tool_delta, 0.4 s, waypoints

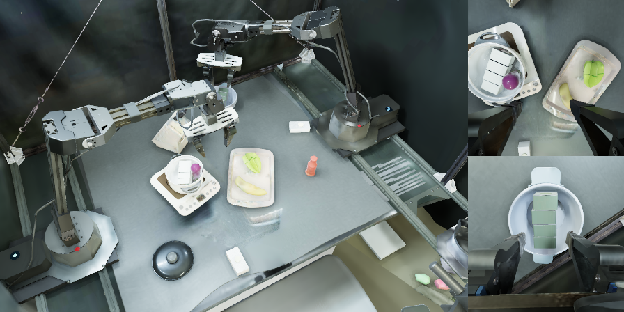R -49 895 1043, 0 100 1, -98 0 21, 48. L -55 835 699, 4 100 4, 89 -6 44, 62. Camera 1005, 0 78 63, 100 0 0

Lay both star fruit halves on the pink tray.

R500500500500500500499 L498497502502499500501
